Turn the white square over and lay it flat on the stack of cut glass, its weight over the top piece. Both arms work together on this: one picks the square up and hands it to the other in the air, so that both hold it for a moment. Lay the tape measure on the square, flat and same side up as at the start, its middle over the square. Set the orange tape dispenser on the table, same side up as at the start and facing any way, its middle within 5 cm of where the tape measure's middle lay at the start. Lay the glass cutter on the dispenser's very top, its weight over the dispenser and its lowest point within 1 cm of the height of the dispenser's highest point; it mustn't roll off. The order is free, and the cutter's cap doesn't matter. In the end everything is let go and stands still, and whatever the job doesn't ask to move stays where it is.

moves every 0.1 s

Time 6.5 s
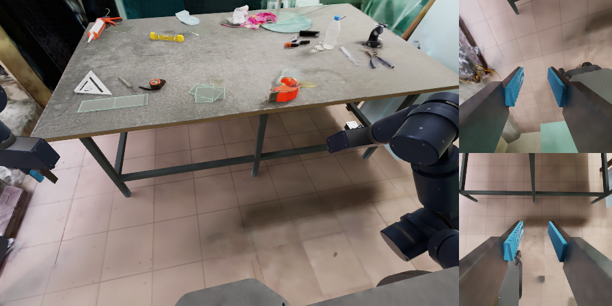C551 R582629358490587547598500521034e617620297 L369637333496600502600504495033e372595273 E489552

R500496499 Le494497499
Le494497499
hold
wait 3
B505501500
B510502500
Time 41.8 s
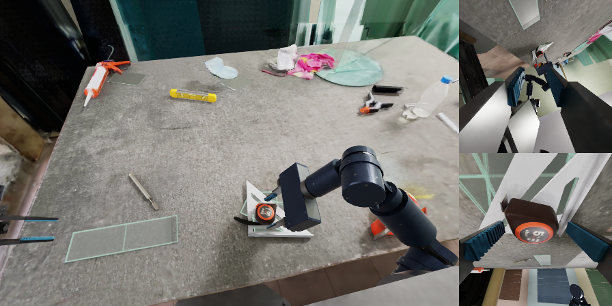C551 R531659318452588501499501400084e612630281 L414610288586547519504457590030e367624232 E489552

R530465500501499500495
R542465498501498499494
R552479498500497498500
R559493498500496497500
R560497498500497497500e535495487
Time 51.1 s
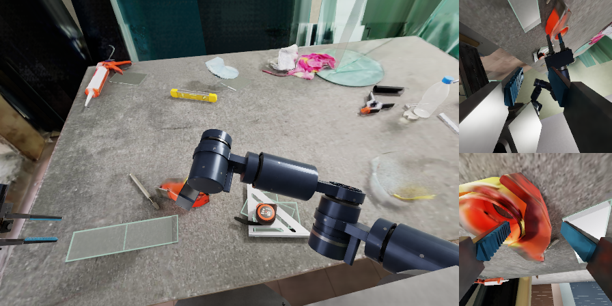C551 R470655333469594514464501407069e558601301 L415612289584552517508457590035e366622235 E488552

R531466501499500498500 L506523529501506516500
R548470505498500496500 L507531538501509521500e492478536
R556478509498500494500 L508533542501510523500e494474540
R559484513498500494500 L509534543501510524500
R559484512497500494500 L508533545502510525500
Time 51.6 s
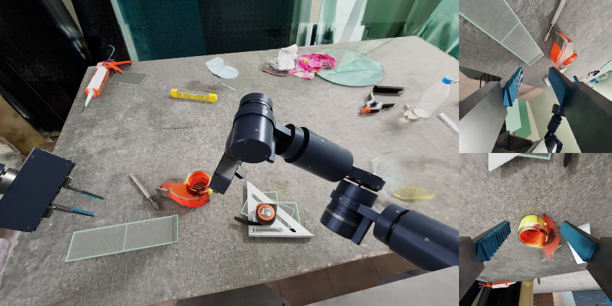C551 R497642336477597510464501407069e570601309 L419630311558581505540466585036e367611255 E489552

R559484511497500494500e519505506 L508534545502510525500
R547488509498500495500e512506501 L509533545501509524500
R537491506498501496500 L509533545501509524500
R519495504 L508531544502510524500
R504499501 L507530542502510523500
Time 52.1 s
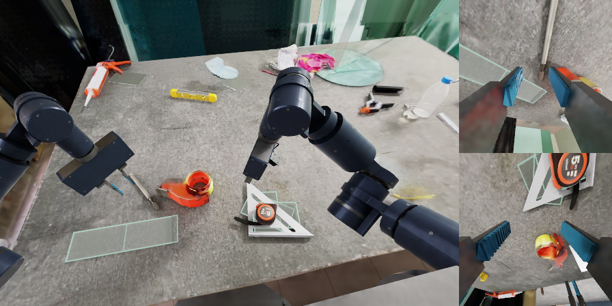C551 R517636341484599507463501407069e578602312 L423650335516599500566489574036e381597276 E489552

L507523532501507517500
L506514524501505512500
L503507512501503506500
L503501502
hold
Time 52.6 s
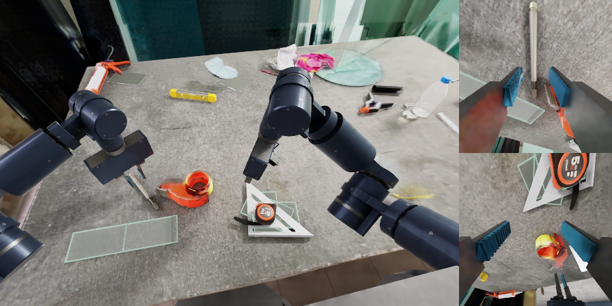C551 R517636341484599507463501407069e578602312 L426655343502600501572498570036e393590283 E489552

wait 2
L499514500499500502500
L498529500498500503500
L499533500
L499531500
L500520500500500500493
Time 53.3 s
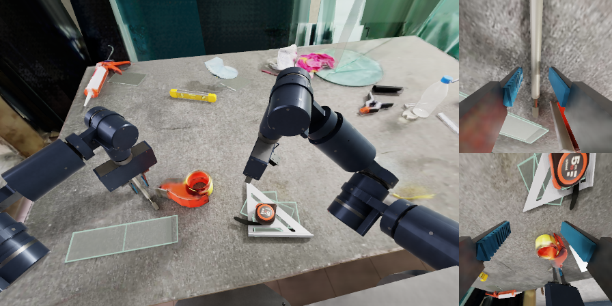C551 R517636341484599507463501407069e578602312 L424668344499600499571501570036e396592282 E489552

L500510500501500500493e505509496
L500504499500500500469e504507497
L500502499500500500470
L501500500500500500488
L500500500500500500488
L500499500500500500488
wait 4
L500486500
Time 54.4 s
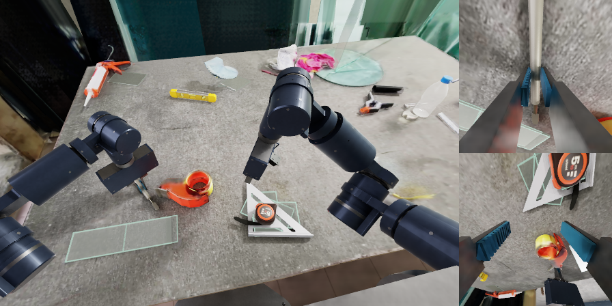C551 R517636341484599507463501407069e578602312 L425670343499600499572502570013e397594281 E489552

L500473500
L501459501
L502450500
L516453498500493500490
L529460495500486501490
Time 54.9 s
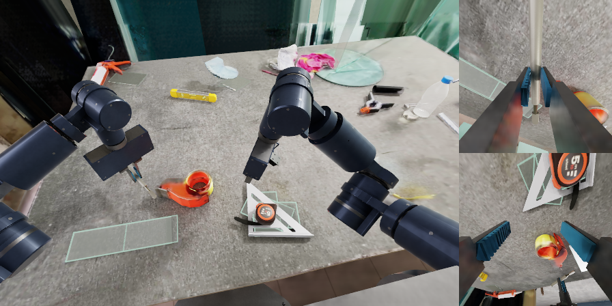C551 R517636341484599507463501407069e578602312 L427650343498600499568502574013e397587284 E489552

L542473493501483500490
L550485493501481500490
L553493492501480500490e543494499
L554498490500479500490
L540507494500486500490
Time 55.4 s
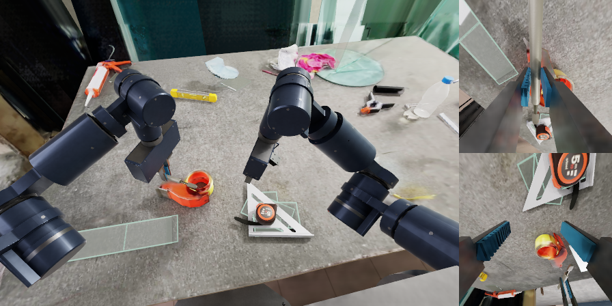C551 R517636341484599507463501407069e578602312 L453642338498600499535502594013e417583285 E489552

L523516497500492500490
L511510498501496500490
L503502499
Le498496502
Le498496502
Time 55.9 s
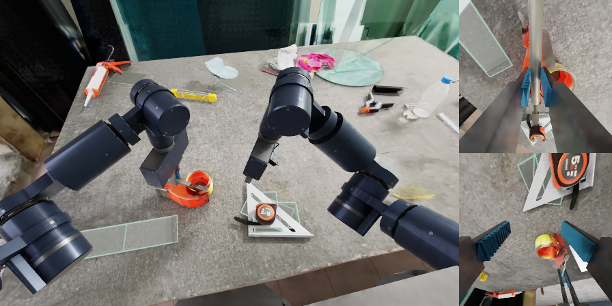C551 R517636341484599507463501407069e578602312 L460646337498600499529501596013e421583284 E489552

hold
hold
hold
hold
L501506500
L503512500499500499490
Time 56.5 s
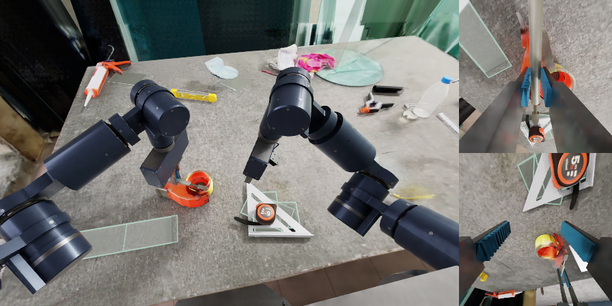C551 R517636341484599507463501407069e578602312 L460646338498600500528501596013e421583284 E489552

L502512501
L501512500
L501510500
L500508500e495501501
L500507500e494500502
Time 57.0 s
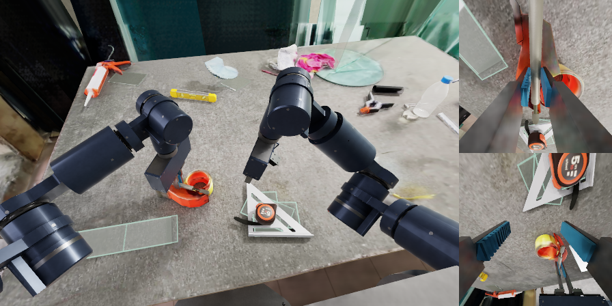C551 R517636341484599507463501407069e578602312 L461652338499600499529501596013e421584284 E489552

L500505500
L500502500500500500521
L500500500500500500521
L500500500500500500511
hold
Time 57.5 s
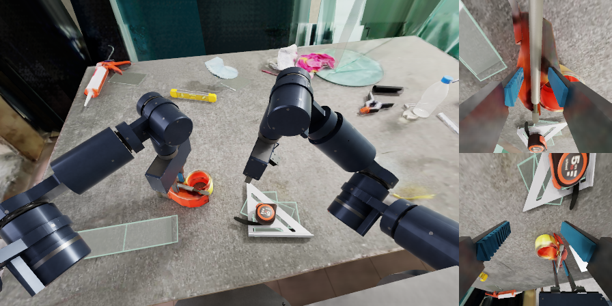C551 R517636341484599507463501407069e578602312 L461654338499600499529501596034e420584284 E489552

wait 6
L500483500
L500467501
L489456501500500500540
L478450501500500500540
L462461501501500500540
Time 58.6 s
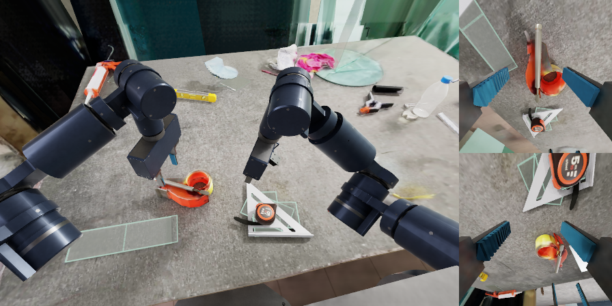C551 R517636341484599507463501407069e578602312 L456637338499600499529502596073e417578286 E489552

L449473501501500500519
L452482500
L462485500
L480492500
L495498500
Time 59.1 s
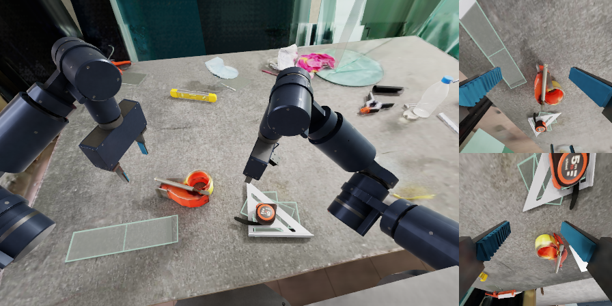C551 R517636341484599507463501407069e578602312 L435627338499600499527501596092e402579287 E489552

hold
hold
hold
hold
hold
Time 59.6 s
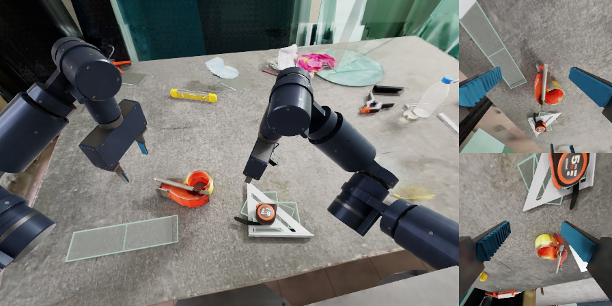C551 R517636341484599507463501407069e578602312 L435627338499600499527501596092e402579287 E489552

hold
hold
hold
hold
hold
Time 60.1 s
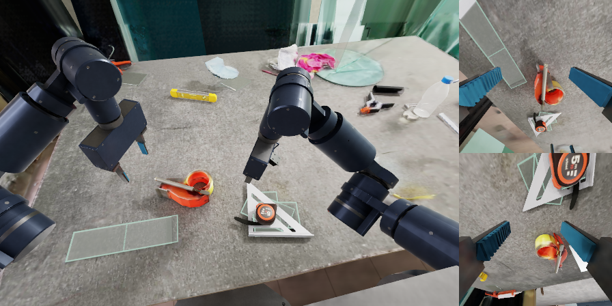C551 R517636341484599507463501407069e578602312 L435627338499600499528501596092e402579287 E489552

hold
hold
hold
hold
hold
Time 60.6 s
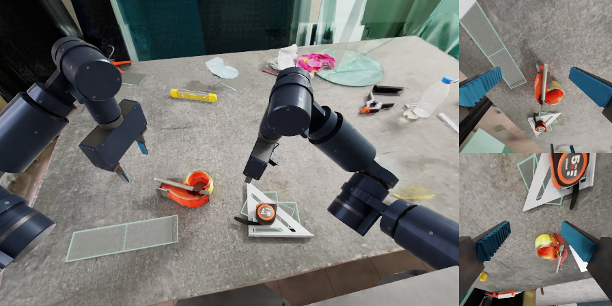C551 R517636341484599507463501407069e578602312 L435627338499600499528501596092e402579287 E489552

done
